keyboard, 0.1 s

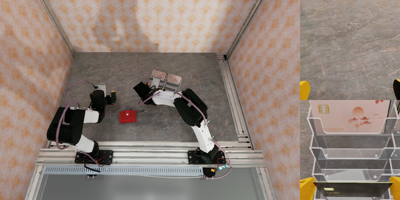R 34 882 583, 27 55 79, 95 -1 -32, 84. L -285 874 539, -8 47 88, 100 3 8, 93. Camera 938, 0 87 49, 100 0 0

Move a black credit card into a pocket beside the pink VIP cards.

R> f1 z9
